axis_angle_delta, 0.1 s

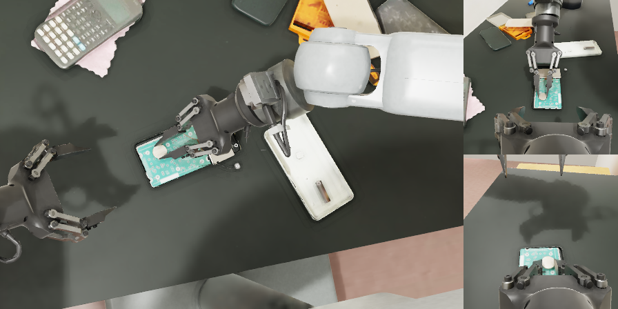R 303 122 19, -14 70 -70, 98 20 0, 21. L 263 218 117, 18 -72 -67, -97 -25 0, 86. Camera 178 173 858, 12 -18 -98, -18 -97 16

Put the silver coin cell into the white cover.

right position: -0.1 -0.7 0.9; rotation: 0.84 -0.49 -0.22 0.2; gripper: 1.7
left position: 0.0 0.0 0.0; rotation: 0.88 -0.20 -0.43 0.1; gripper: 8.6
